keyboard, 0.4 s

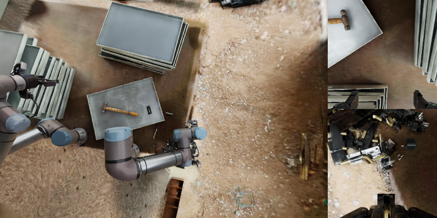R 218 1112 -37, 0 100 0, -83 0 56, 11. L -693 801 296, 13 89 43, -96 0 29, 88. Camera 1211, 0 99 13, 100 0 0

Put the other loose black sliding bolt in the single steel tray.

R> a11 f3 w25 q2 x11
